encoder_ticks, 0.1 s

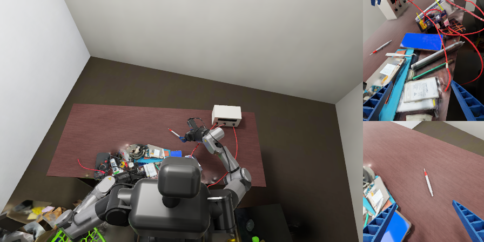R joints -41 -38 24 -98 122 -67 90, 491 -54 166, 41 55 -72, 67 -72 -17, 101. L joints 30 58 -11 -122 -69 -30 17, 237 173 87, 47 -73 -50, -88 -36 -30, 101. Camera -124 -33 1399, 50 1 -87, 6 -100 2
1576,1613,2317,928,3438,1288,3071,101,2384,2704,1924,659,1267,1701,2239,101

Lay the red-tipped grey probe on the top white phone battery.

1491,1669,2455,1069,3462,1382,3107,101,2384,2704,1924,659,1267,1701,2239,101
